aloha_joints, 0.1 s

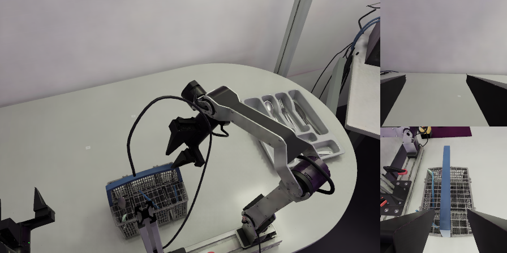R joints 19 77 66 -64 -39 -67, 217 -108 232, -1 65 -76, 100 2 0, 47. L joints 4 1 2 -1 5 -4, 238 292 232, 100 0 1, 0 -100 3, 89. Camera -213 -5 867, 62 -23 -75, -34 -94 0
[0.064, 0.024, 0.034, -0.013, 0.079, -0.065, 1.00, 0.325, 1.352, 1.153, -1.112, -0.674, -1.173, 0.52]

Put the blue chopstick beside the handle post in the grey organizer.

[0.064, 0.024, 0.034, -0.013, 0.079, -0.065, 1.00, 0.367, 1.345, 1.087, -1.036, -0.671, -1.132, 0.44]
